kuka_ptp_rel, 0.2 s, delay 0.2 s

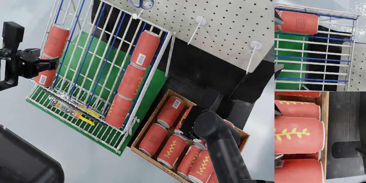R joints -58 -32 86 -65 -117 37 -50, 506 -206 89, 25 -12 -96, -4 -99 11, 64. L joints 11 95 -27 -136 99 -6 41, 408 310 305, 76 -5 -64, 4 -99 13, 71. Camera 140 -177 1111, 35 21 -91, 51 -86 0

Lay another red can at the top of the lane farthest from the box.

R: PTP_REL {A1 -2.14, A2 -4.16, A3 -2.98, A4 -7.63, A5 -6.23, A6 2.13, A7 -4.67}
R: GRIP(23.8)
L: PTP_REL {A1 0.21, A2 -1.20, A3 -1.66, A4 -0.39, A5 2.93, A6 -3.57, A7 -7.66}
L: GRIP(70.3)
